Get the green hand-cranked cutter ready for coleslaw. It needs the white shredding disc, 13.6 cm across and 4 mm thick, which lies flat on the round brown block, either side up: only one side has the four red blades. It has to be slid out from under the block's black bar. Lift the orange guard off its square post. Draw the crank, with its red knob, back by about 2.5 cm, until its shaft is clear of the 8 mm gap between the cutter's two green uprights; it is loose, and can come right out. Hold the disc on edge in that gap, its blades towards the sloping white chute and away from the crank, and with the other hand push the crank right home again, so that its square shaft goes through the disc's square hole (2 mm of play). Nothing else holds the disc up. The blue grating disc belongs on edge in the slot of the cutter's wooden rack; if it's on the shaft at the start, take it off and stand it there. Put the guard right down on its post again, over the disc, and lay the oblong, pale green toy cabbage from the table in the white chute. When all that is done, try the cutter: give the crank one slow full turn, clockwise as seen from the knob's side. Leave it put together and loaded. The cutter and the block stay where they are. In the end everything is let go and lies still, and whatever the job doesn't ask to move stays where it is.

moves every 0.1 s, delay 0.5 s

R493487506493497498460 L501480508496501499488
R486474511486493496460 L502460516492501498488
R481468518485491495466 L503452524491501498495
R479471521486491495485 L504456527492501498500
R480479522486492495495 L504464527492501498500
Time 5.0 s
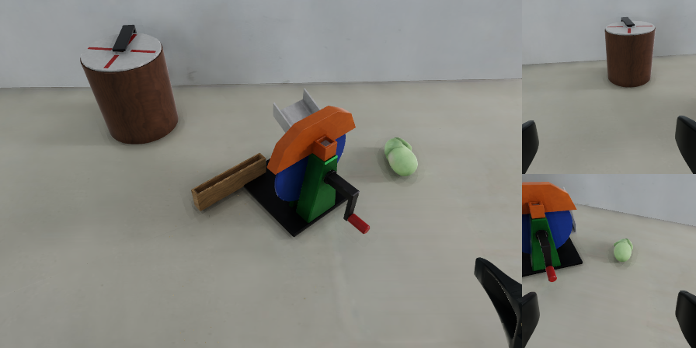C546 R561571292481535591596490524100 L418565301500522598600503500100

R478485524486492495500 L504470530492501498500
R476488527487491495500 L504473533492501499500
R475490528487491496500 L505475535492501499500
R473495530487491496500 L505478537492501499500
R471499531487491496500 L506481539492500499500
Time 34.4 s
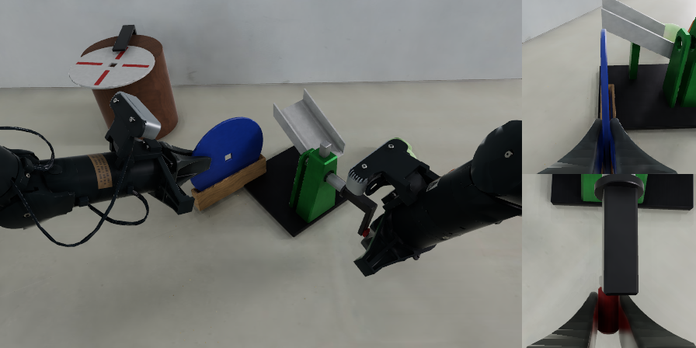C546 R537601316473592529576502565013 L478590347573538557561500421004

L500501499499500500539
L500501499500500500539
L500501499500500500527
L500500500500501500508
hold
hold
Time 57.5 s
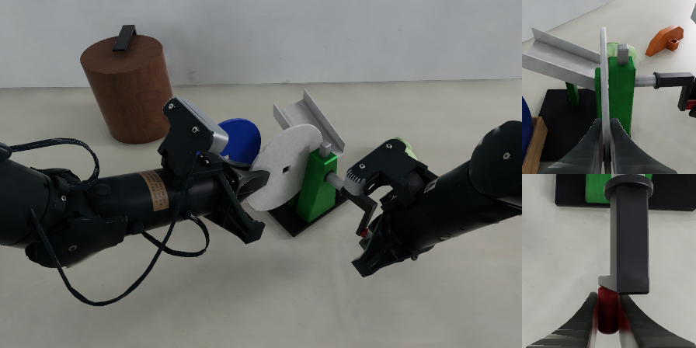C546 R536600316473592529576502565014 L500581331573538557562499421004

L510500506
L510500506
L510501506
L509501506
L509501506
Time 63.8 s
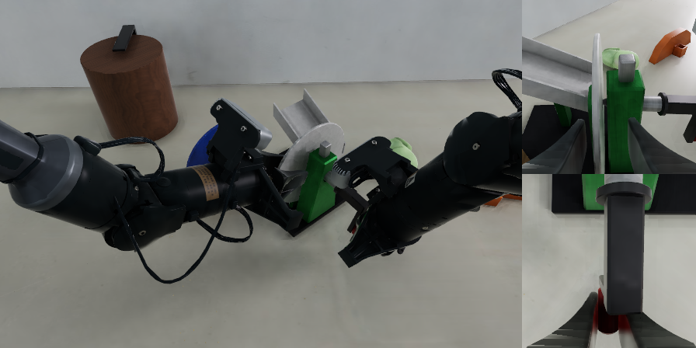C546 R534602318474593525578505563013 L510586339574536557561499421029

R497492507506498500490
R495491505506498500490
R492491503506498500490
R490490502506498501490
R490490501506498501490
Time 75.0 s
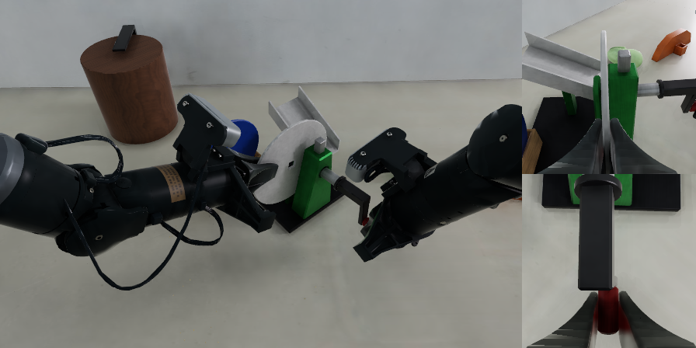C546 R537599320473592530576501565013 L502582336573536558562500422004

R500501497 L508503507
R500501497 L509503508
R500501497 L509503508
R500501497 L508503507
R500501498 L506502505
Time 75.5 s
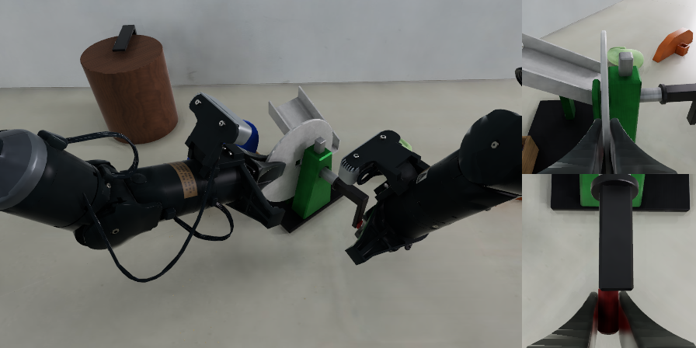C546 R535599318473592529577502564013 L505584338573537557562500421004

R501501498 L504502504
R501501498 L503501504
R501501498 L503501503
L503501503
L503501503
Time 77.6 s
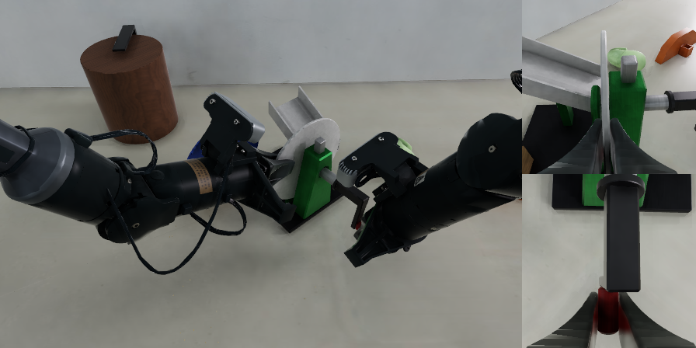C546 R535600318474592530576501565013 L508585340573537558562500422004

R494497510
R494497510
R494497510
R494497510
R494496510
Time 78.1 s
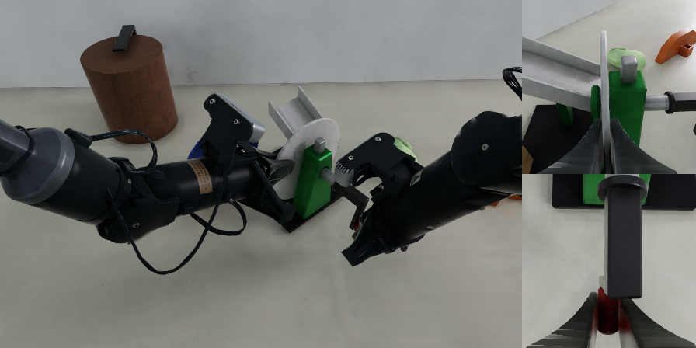C546 R534600318474592528576502564014 L508585340573537558562500422004

R494495510
R494494510
R494493510
R494494510503500501490
R494494510503500501490
R494494511503499501490
R494494511503499501490
R494494511503499501490
R495495510503500501490
R495495511504500501490
R495495511504500501490
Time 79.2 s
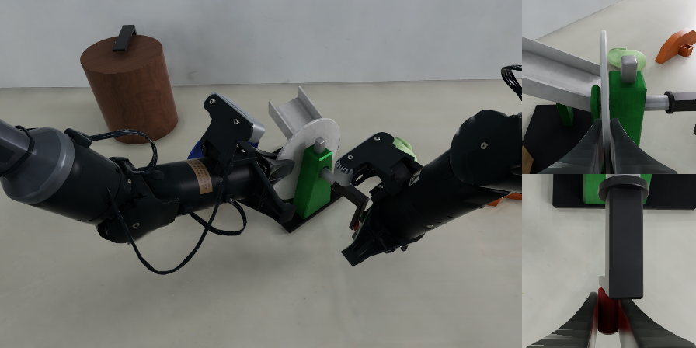C546 R534600318474593527576502564014 L508585340573537558562500422004

R495495510505500502490
R495495510506500503490
R496495510506500503490
R499496509506501503490
R501496508506502504490
R502496508506503504490
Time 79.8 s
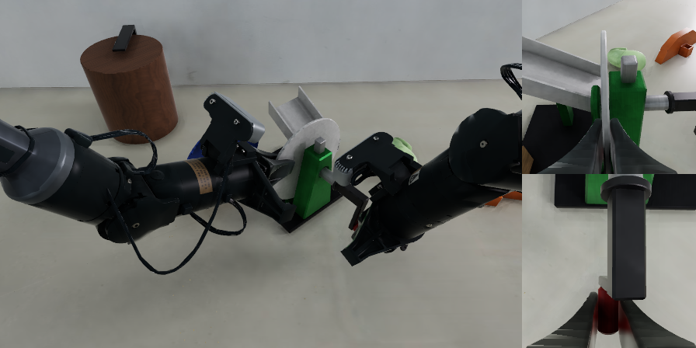C546 R534600318474593526576503565014 L508585340573537558562500422004

R503496508505504503490
R505495509505504501490
R505495508504504500490
R505495508504504500490
R505495508504504500490
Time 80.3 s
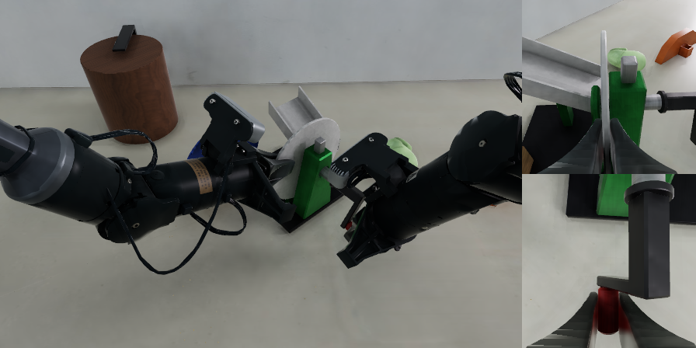C546 R531600319469591529573503568014 L508585340573537558562500422004

R505495508504503500490
R504495507503503500490
R503495506502503501490
R502495505502503501490
R501495505
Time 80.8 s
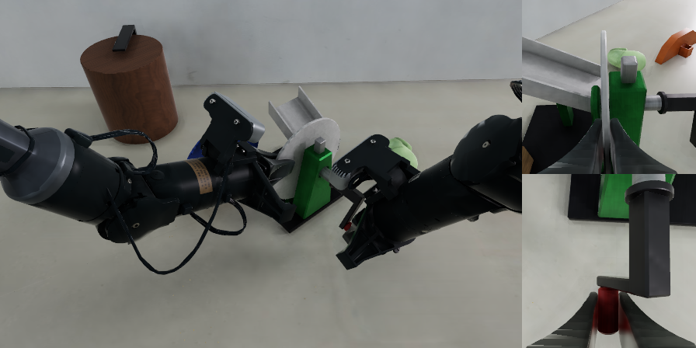C546 R531601319468590530573503568014 L508585340573537558562500422004

R500496504
R499497504
R499497504
R499497503
R499497503
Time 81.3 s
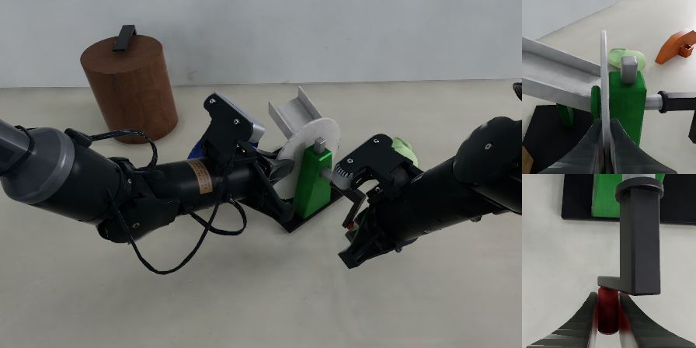C546 R532601319469590532574502567014 L508585340573537558562500422004

R498498505
R498499506
R498500507
R497500509
R497500508
R497500507
R496499505
R496499504
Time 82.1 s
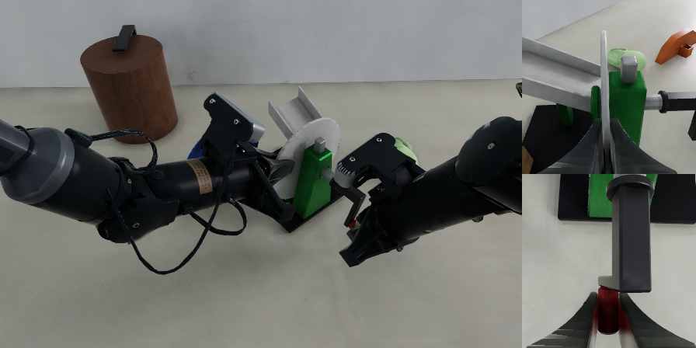C546 R533600319469589532575502566013 L508585340573537558562500422004

R496499504
R496499504
R496499503
R497499502 L502500498
R497499501 L502500498
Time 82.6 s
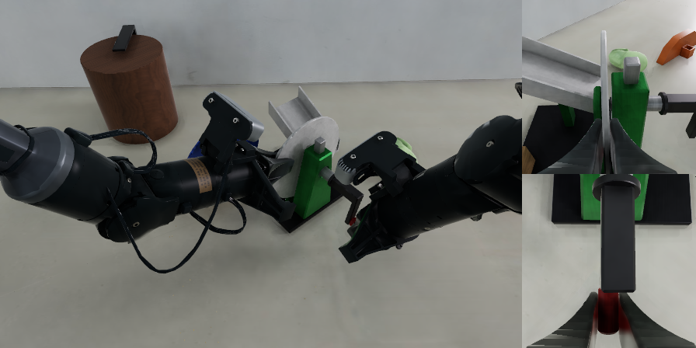C546 R533601321469589533577502564013 L508585341573536558562499422004

R497499501 L501500498
R497499501 L501500498
R497499501 L501500498
R497499501 L501500498
R498499500
R498499500
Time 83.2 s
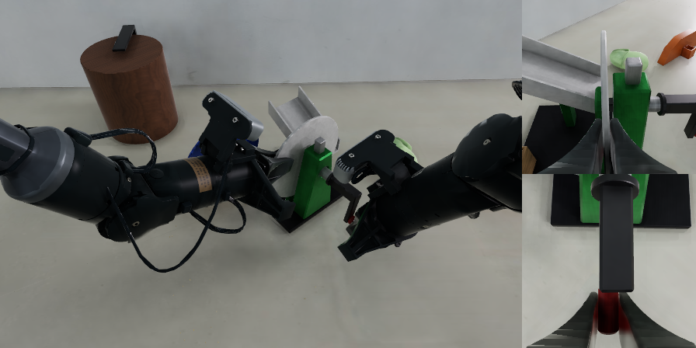C546 R533601321469589533576502565013 L507585341573536558563499422004

R498499500 L501500498500501500527
R498499500 L501500499500501500527
R498500500 L500500500500500500517
R498500499 L497500503
L497500503
L497500503
L497501503
R498500500 L497500502
R497500500 L498500502
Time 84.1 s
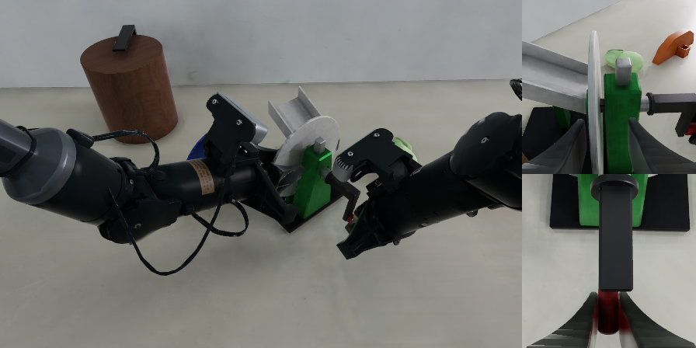C546 R533601322469589534576502565013 L509585340574536557561500421029

R496500501
R496500501
hold
hold
R502502500
R502502500
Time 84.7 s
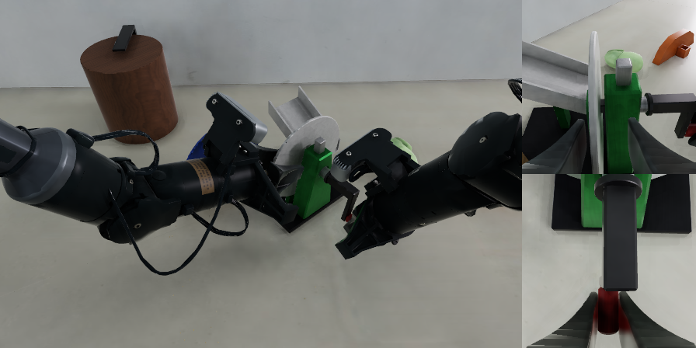C546 R532601322469589534576502565013 L509585340574536557561500421029

R502502500
R502502500
R502502499
R502502499
R502502499
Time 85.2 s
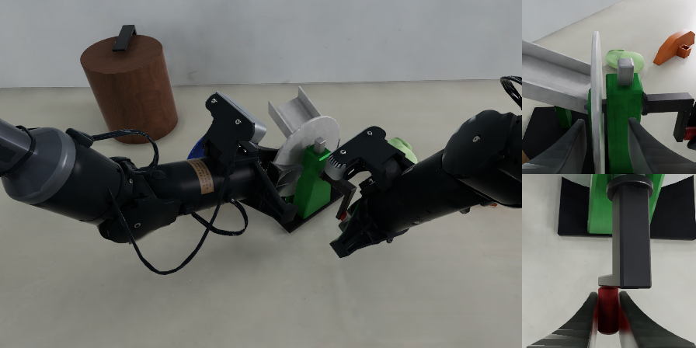C546 R530600322468589534575502566013 L508585340574536557561500421029

R502502499
R502502499
R501501499
hold
R500501498
R500501498
hold
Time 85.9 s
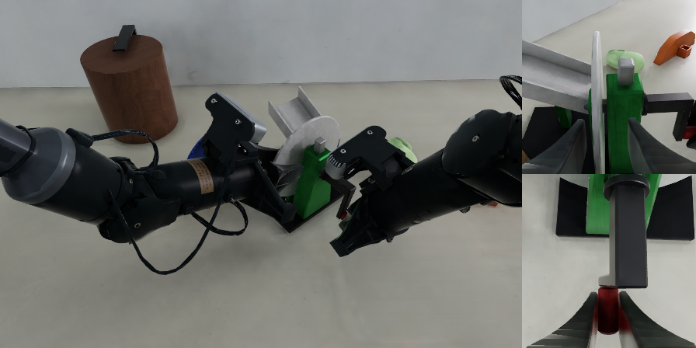C546 R531600323469589534575502566013 L508585340574536557561500421029

R500501498
R500501498
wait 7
R499501500
R498501501
R498501501
R498501501
R498501501
R498501501
R498501501
R498501501
hold
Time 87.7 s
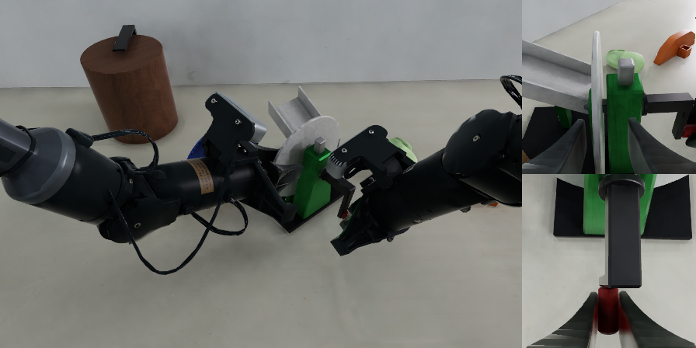C546 R531600323469589534576502565013 L508585340574536557561500421029

hold
hold
hold
R500501499500499500538 L490495491
R500501499500499500538 L479491483
R500501499500499500528 L472484478
